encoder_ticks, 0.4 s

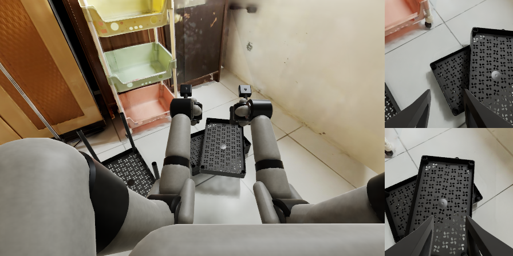R joints 0 -13 -3 -103 -9 64 4, 636 -127 363, 69 -1 -73, -3 -100 0, 35. L joints -1 -16 -6 -98 -11 62 4, 643 84 362, 69 -2 -73, -3 -100 0, 36. Torso joints 160. Base. Camera 65 60 885, 70 0 -71, 0 -100 0
2043,1904,2010,880,1947,2772,2094,35,2033,1866,1974,931,1918,2754,2096,36,160,0,0,2048

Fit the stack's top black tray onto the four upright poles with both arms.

2043,1904,2010,880,1947,2772,2095,36,2033,1866,1974,931,1918,2754,2096,36,160,20,-4,2029
